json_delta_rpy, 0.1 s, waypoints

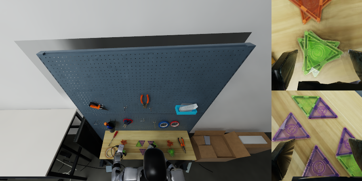R 248 -4 45, 53 56 -64, 81 -57 17, 81. L 214 269 30, 47 -11 -87, -22 -98 1, 76. Camera -51 79 1237, 69 5 -73, 3 -100 -4

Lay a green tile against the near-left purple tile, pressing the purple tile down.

{"right": {"position": {"x": 0.0, "y": -0.7, "z": -0.1}, "rotation": {"roll": 0.5, "pitch": 0.3, "yaw": -0.2}}, "left": {"position": {"x": -1.2, "y": -1.1, "z": -5.4}, "rotation": {"roll": 0.4, "pitch": 0.1, "yaw": -0.1}, "grip": 0.92}}
